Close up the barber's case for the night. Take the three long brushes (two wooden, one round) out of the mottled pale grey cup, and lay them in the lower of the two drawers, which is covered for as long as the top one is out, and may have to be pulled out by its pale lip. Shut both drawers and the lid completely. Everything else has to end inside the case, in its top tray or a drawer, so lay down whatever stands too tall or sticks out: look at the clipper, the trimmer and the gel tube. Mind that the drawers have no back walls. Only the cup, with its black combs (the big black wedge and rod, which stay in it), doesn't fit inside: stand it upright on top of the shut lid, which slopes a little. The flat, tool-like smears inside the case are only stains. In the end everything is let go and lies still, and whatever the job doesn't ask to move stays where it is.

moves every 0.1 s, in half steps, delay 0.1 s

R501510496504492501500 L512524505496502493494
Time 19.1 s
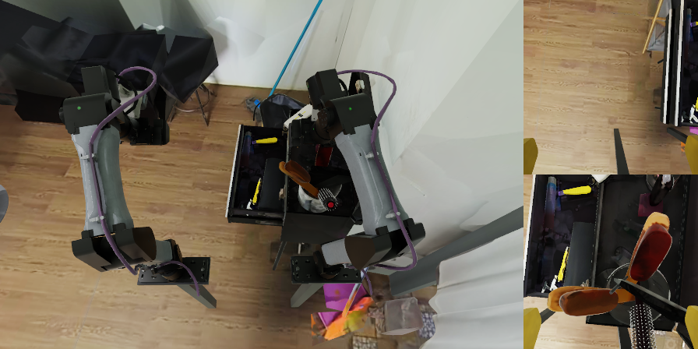C559 R538651369499589546600499503093 L425649369500587550600499500093

R500518492508484500500 L522550510493506485494
R498524488515474500493 L534572515489508476486
R498514488521470502493 L544574520493510471489
R498508492526468503500 L547566525497510470494
R493508496526466503495 L550568529496510468489
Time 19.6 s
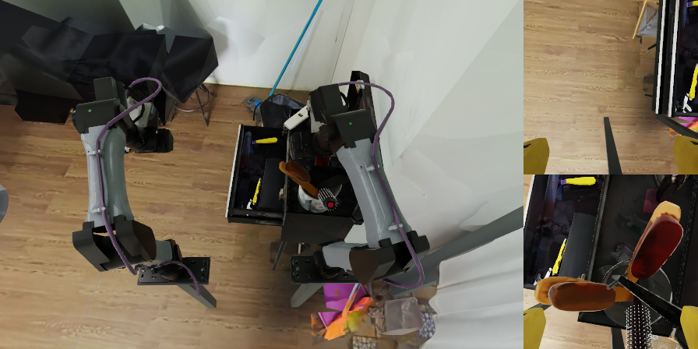C559 R538658366496588548599497513087 L428662369510591541600490498077

R491510498526464503495 L552568532496510466489
R489512499526462503500 L554570532496510466494
R489510499526462503495 L554572532495510464489
R487508500526462503495 L555572529495510464489
R485508500526460503500 L555570529495510464494
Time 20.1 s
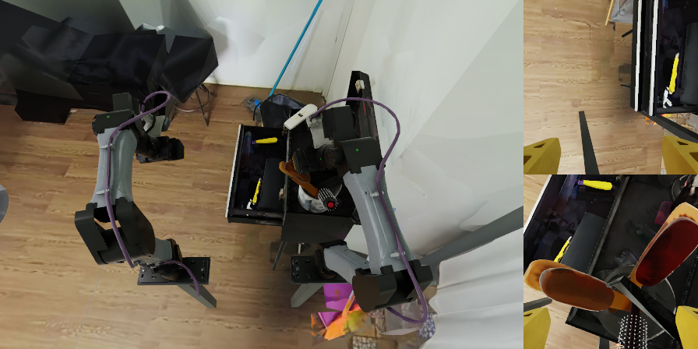C559 R539664363486583554595496531079 L436678372527590533596473495059

R485508498526460503495 L555572529493510464489
R482508497528460502495 L557570529493510462489
R482508497528460504500 L556570527493510462494
R482508495528458504495 L556570525493510462489
R484506494528458504495 L557570522493510462489
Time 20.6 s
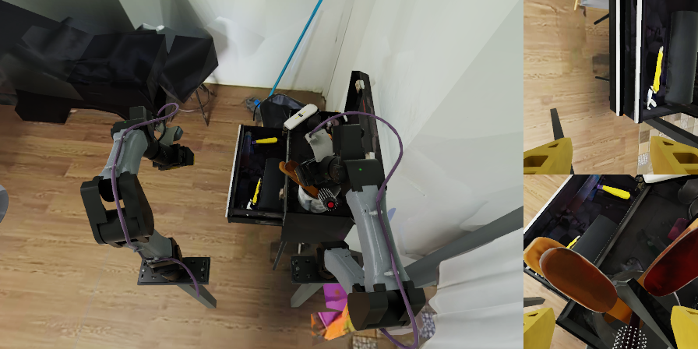C559 R539670361474577558587493548073 L443695375545586523589456493044

R481506493528458502500 L557570522493510462494
R481506491528456502495 L559570522492510461489
R480506489528456504495 L558570520492510461490
R482508489528456504500 L558570518490510461495
R479506487528456504495 L557568516490512461489
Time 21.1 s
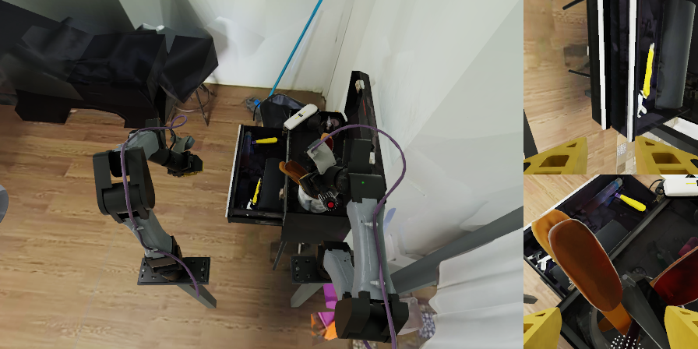C559 R539676358462571559577488563065 L451712379561578514579440493026

R479504485528456504495 L557568516490512461489
R479504485528456504500 L557566516492512461494
R481502485526462503500 L556562521494512460492
R479500485524464503500 L554556527496512459492
R479498487520468504500 L553550530499512461500
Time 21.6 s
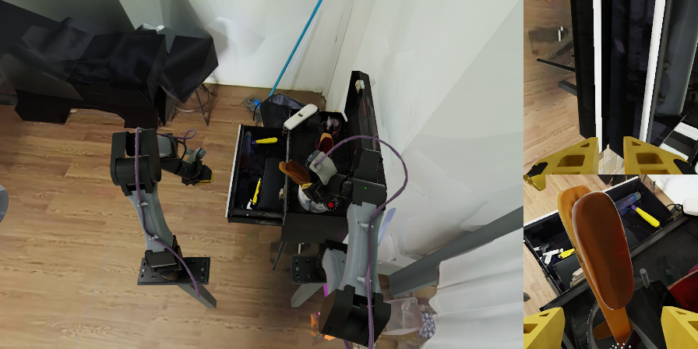C559 R539680356450565558564482575061 L459730381574567503567426497009

R482494489516476506500 L549546525499510463493
R484494490510484505500 L548542519497510463494
R484492490508488506500 L561522509498506471500
R487494491504492507500 L574504503499504477500
R487496491502492508500 L584486495499502484500
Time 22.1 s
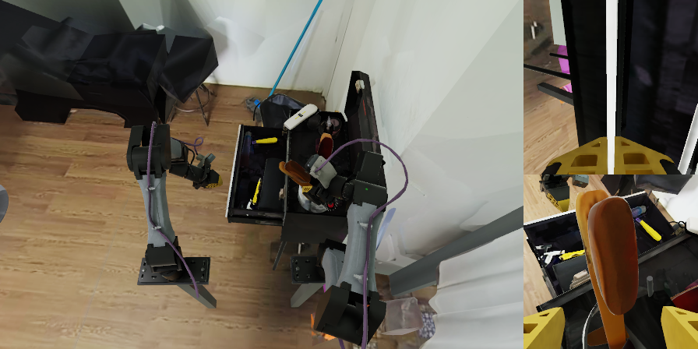C559 R538680356446561558556475579061 L467742385583556497556417495000

R489496491502494506500 L586484493497498484500
R489496493502496506500 L588480494496496487500
R492498494 L590472502498494488500
R496500495 L590466506500496487500
L607464501502500487500
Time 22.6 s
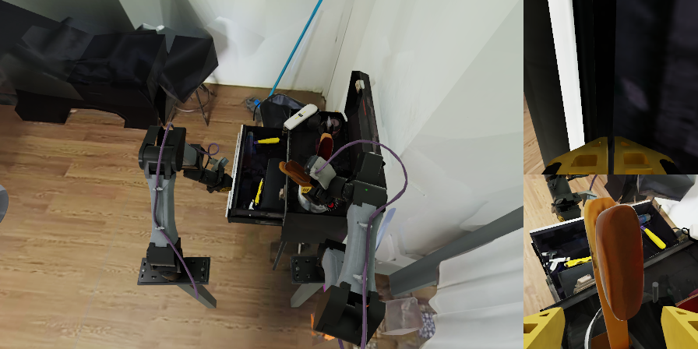C559 R537679355442559557555476580061 L480745382583555496555417498000

L616466498502502485500
L611468496502504485500
L613468495500504487500
L611468496500502487500
L605468495500502487500
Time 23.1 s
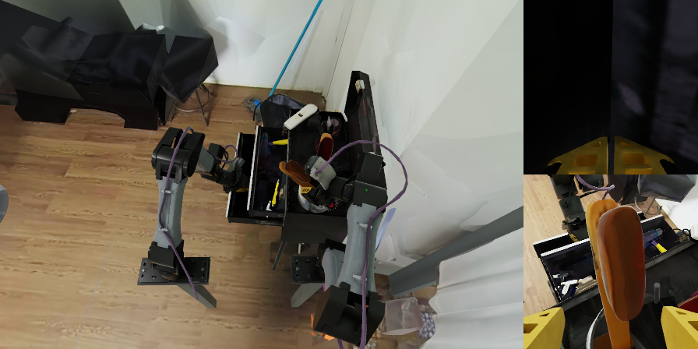C559 R537679355442558557555476580061 L496745382583555497555416498000

L610470496502504487500
L605470495502504487500
L601470497504504484500
L595470496504506484500
L587470499505508482500
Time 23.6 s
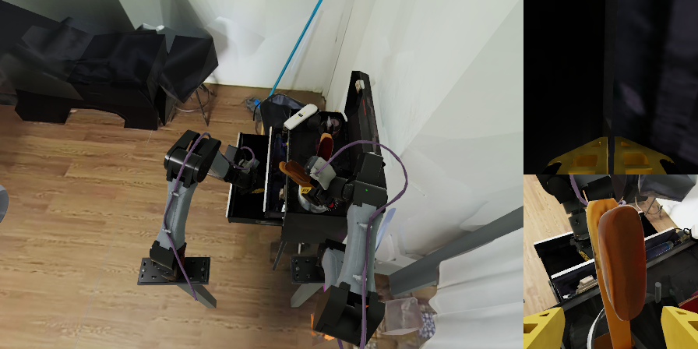C559 R536679355442558557555477580061 L509745381582557498557418500000

L579470499505508482500
L569470500505510482500
L565472499506510484500
L563472500507510483500
L565472499507512483500
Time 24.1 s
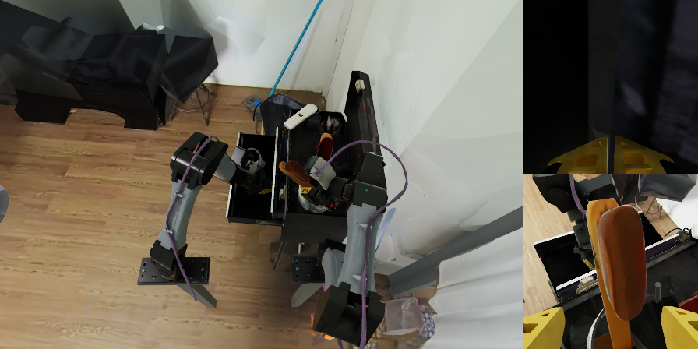C559 R536679355442558557555477580061 L515745380582557499557418503000

L565472499507512483500
L565472499508512485500
L563472500510510484500
L556472500510510484500
L552472501510512484500
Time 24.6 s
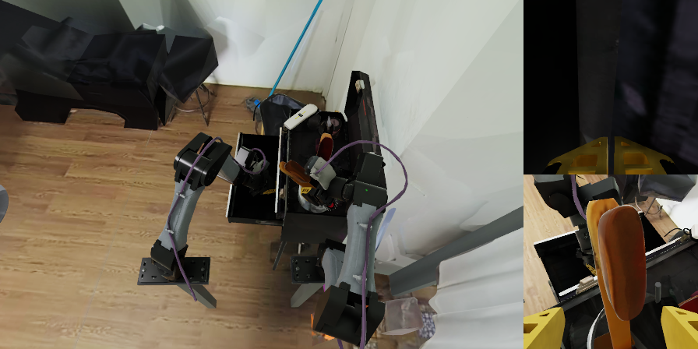C559 R537679355442558557555477580061 L519745380582557498557418503000

L548472500510512484500
L546472501510512484500
L546472501510512484500
L546472501510512484500
L542472502508510485500
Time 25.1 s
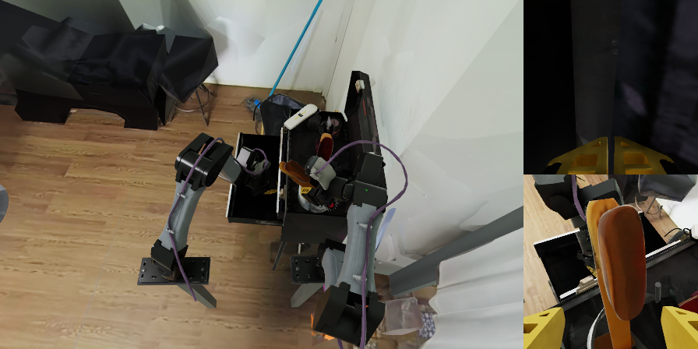C559 R537679355442558557555477580061 L521745380583556498556417502000

L530474503508508485500
L518476503505506488500
L518476503505506488500
L518476503505506488500
L518476503505506488500
L518476503505506488500
L518476503505506488500
L518476503505506488500
L518476503505506488500
L518476503505506488500
L518476503505506488500
R487512512 L491474505505506488500
R476524524 L462474507505506488500
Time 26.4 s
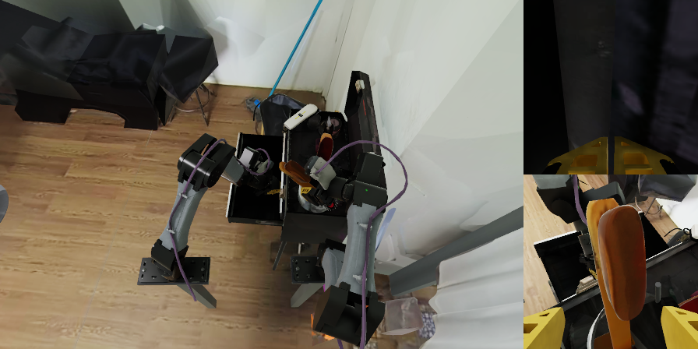C559 R537680355442558557555477580061 L523744380583556497556417500000

R468534533 L434472510505506488500
R471534542 L407476509503504491500
R475528549504508499500 L383484508
R486514544506508498500 L400490501
R491512540506508500500 L402492492495500506500
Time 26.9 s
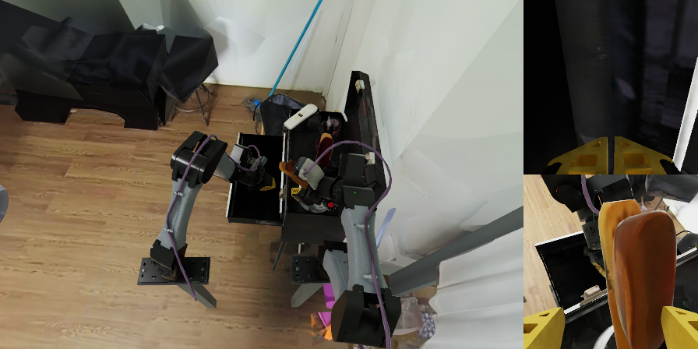C559 R530685358441560554552477582061 L515741383587548497548413495000

R493514538504508501500 L399492483494500506500
R485518534504506501500 L383494481492500507500
R487514527 L398494481490498507500
R489512526504504501500 L396496479488498508500
R490510528504504501500 L398494472487500506500
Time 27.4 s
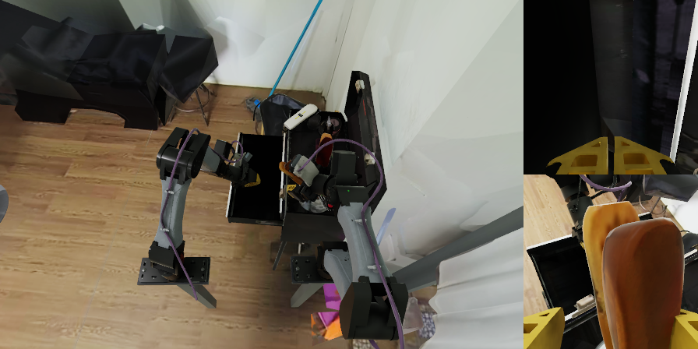C559 R528688362442559556553476581061 L501740386588548499548413492000

R485514527 L388488475487500506500
R488512522 L407484482489500503500
R495506518 L405482483490500503500
R498504515 L405482475488502502500
R497502511 L392486468484502503500
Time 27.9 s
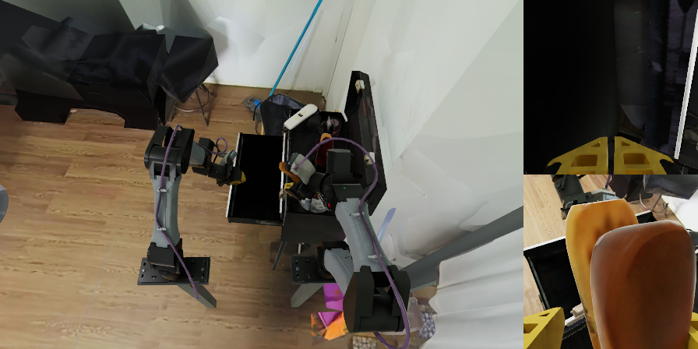C559 R526690364442560555554477581061 L487740388587549499549413490000

R497502511 L410490465482498501500
R497504509 L412508458479500500500
R498502507 L413526449475502499500
R497502505 L412532451473502500500
R499500502500502500460 L421554447473498500500
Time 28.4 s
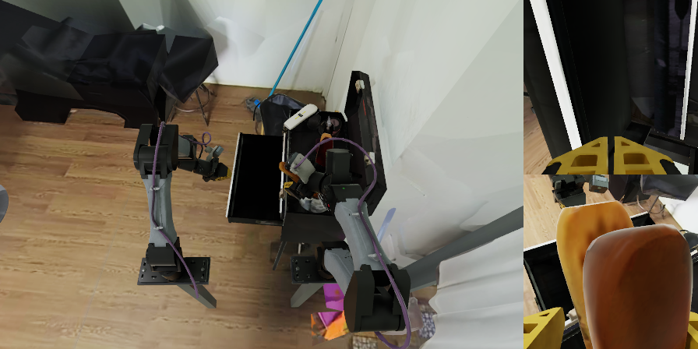C559 R526691365442559556555476580061 L473739392587550501549414485000

R499500502500500500460 L436572442471498500500
R500502500500500500460 L457568440473500500500
R500502500500500500478 L464570444473502500500
R500506494496500499487 L463564448475500501500
R500508492494500500487 L463546455476498503500
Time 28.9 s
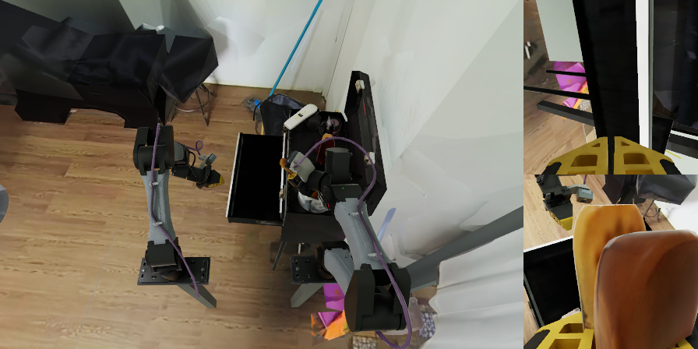C559 R526690367443558558555474580014 L466751391587549500548414486000

R500508492494500500487 L468528451475496501500
R500508492494500500490 L472512454476498503500
R500508492 L474508456478498503500
R488488493 L474508456476496503500
R474468495 L475508451473496502500
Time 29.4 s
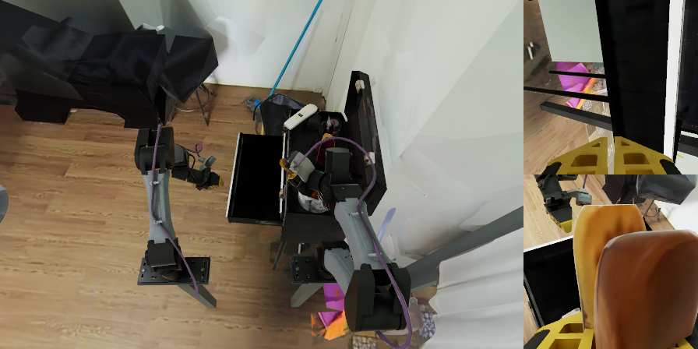C559 R526690367443558558555474580014 L465755391587549500548414485000

R461442501 L479508450473496502500
R457422509 L489506451475500499500
R462404526503508503490 L501504454477502499500
R468396539503512503490 L506500465480502498500
R476394553501516502490 L506494477487500498500
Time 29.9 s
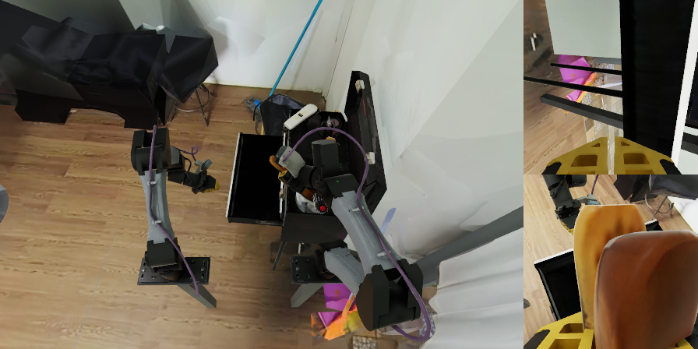C559 R517683365442563552553480583014 L461756387587550498550414492000

R483396562498520501490 L503494489491500498500
R492418550501518502490 L503494497
R495428545501516502490 L502496501
R498434540499514502490 L501496504
R494430543501512502490 L500498506
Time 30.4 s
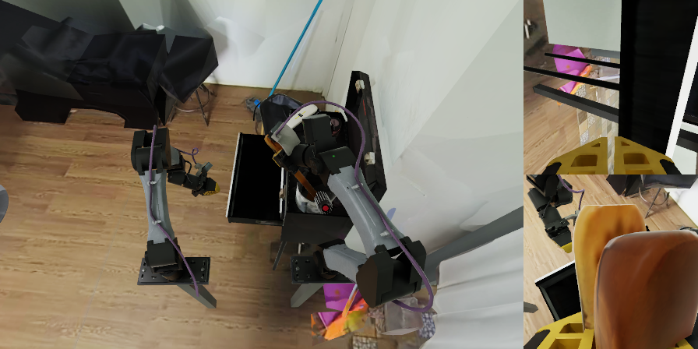C559 R514671373447567552560486579014 L462756384587549495549413496000

R494430542505510503490 L500498506
R496446528507508502490 L500498506
R495450526507506502490 L500498506
R495452526509506502490 L500498506
R495448531509504502490 L500498506
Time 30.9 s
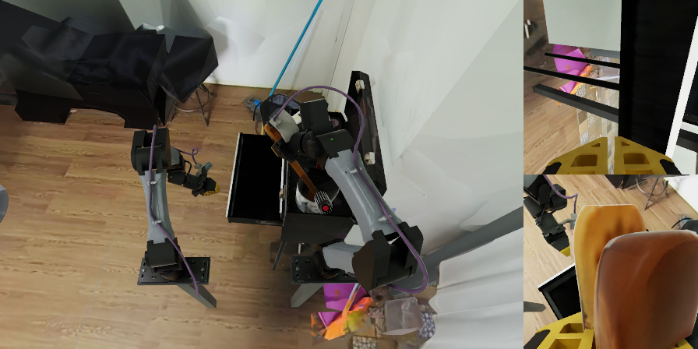C559 R514666376450570551565491576014 L462756384587549495549413496000

R494446529511504503490 L500498506
R494448529511504503490 L500498506
R494448529511504503490 L499498504
R494450529511504503490 L499498504
R495454525513502502490 L499498504
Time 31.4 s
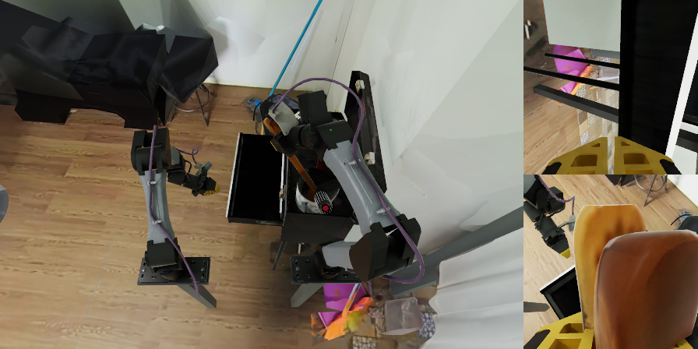C559 R513662379452572550567493574014 L462756384587549495549413496000

R496460520513500502490
R495462518515500502490
R496460520515500502490
R496460522515500502490
R496464520515500502490
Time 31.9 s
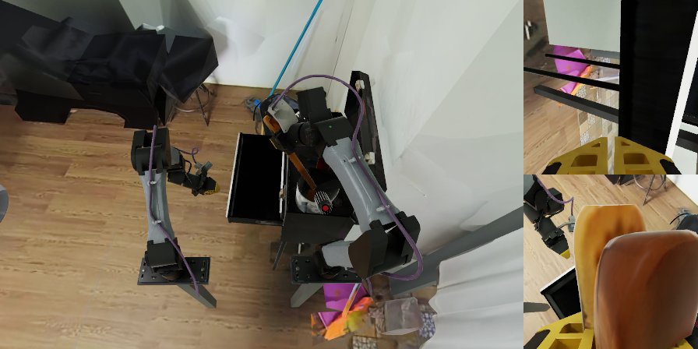C559 R513661380452572551567493574014 L461756385587549496549413496000

R498478513511500501490
R499488511509498502490
R497490509507498502490
R498492507506498500490
R497494505
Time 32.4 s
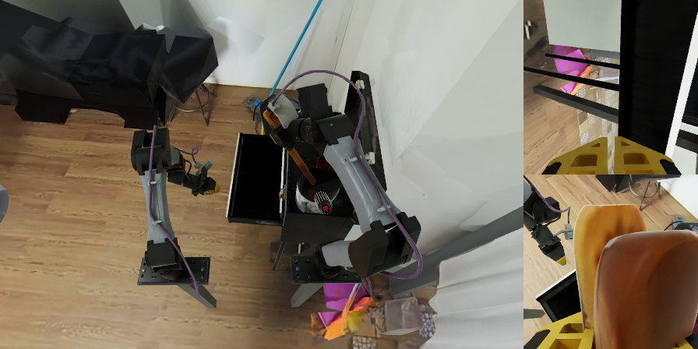C559 R513658381452569554568491573014 L461756385587549496549413496000

R499496502
hold
hold
hold
hold
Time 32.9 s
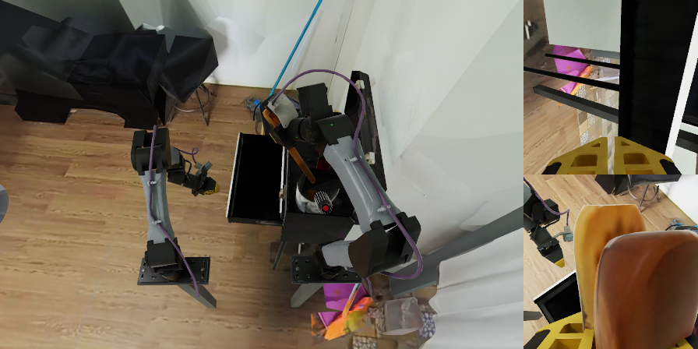C559 R512657382452569554567489573014 L461756385587549496549413496000

R492504509493508498490
R484510517486514496490
R473522527475526493490
R471536530464536490490
R477562528455544491490
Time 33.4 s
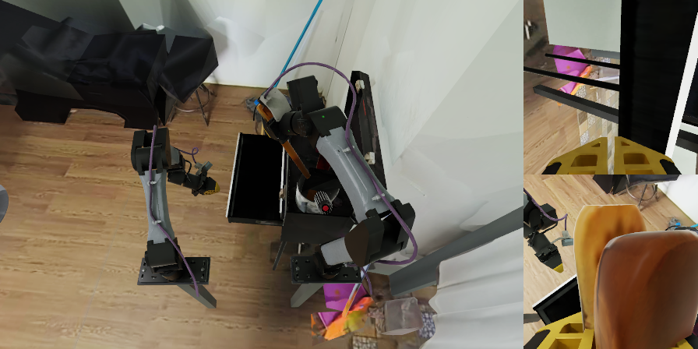C559 R507656386454571554569490571014 L461756385587549496549413496000

R485582526452546492490
R501580510458540494490
R504582507463536495490
R503582503468532497490
R498592509466530500490
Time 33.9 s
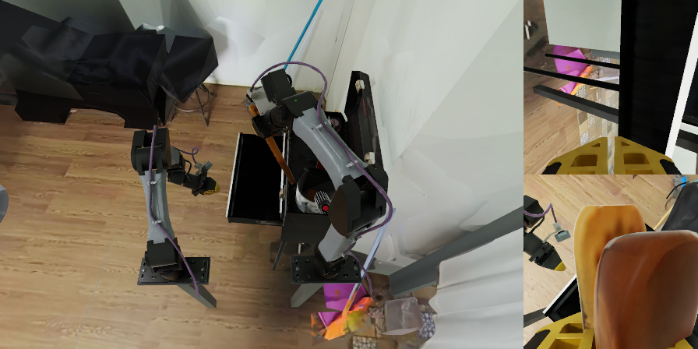C559 R502668393467582546582501558014 L461756385587549496549413496000

R499576504473524500490
R496580507475524499490
R495584510475526501490
R491600513473526502490
R496588507475522499490
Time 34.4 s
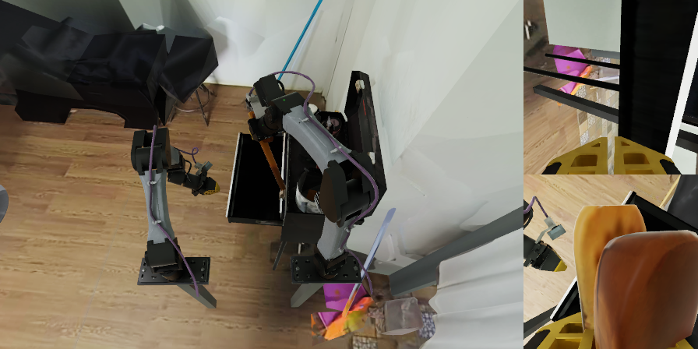C559 R499680397471587539588509547014 L461756385587549496549413496000

R495590506474524497490
R495594504474526495490
R492604509472528496490
R495582506477524494490
R497574509479526494490
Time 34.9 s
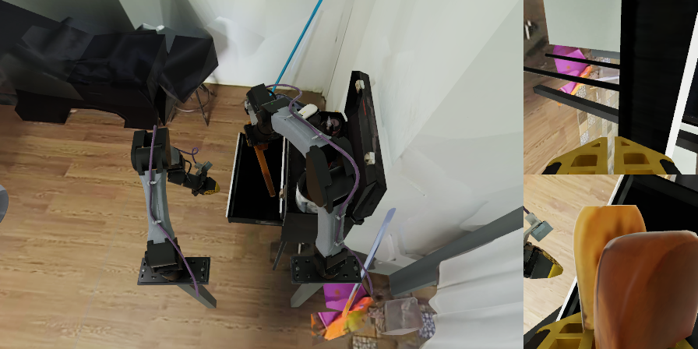C559 R497697400476592529593513535014 L461756385587549496549413496000

R494570514481528491490
R491582519478532490490
R498576507479526487490
R502580501476528484490
R503580503476530482490
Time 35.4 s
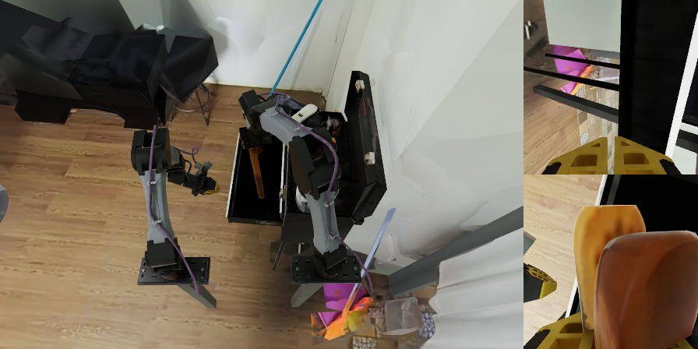C559 R493710406482595524597513522014 L461756385587549496549413496000

R502588506473534481490
R509606495468534476490
R514612485463534474490
R516608483463534474490
R520606477463530476490
